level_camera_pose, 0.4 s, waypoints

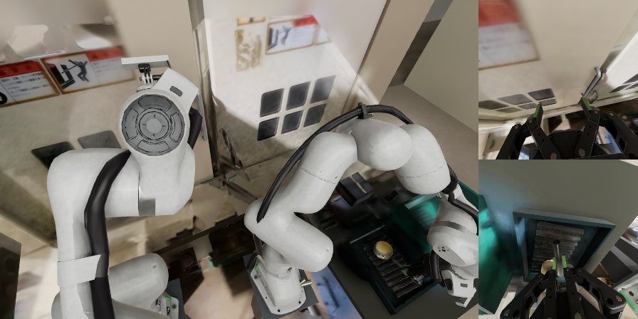R 621 965 259, -16 97 17, -76 -1 -65, 14. L -193 399 459, -28 61 74, 94 1 35, 88. Camera 1049, 0 77 63, 100 0 0
R655741315484597517424499435014 L452600365472561574594501535088

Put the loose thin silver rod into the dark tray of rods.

R655751313485597517424499435000
